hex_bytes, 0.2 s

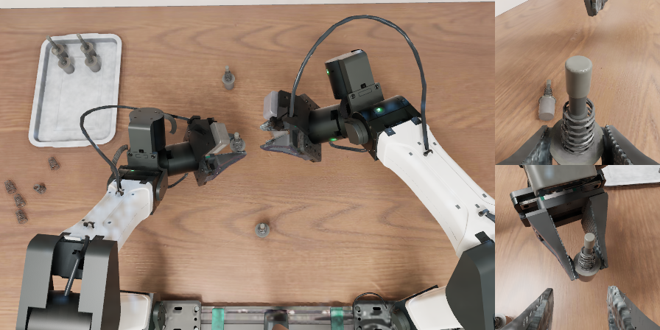R 21 684 284, -83 56 3, 5 1 100, 36. L -39 750 291, 88 34 32, 35 -2 -94, 26. Camera 888, -2 95 32, 100 2 0

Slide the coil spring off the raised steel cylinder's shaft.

8057FF7FE800800800A028007FA7F9800800800FFF
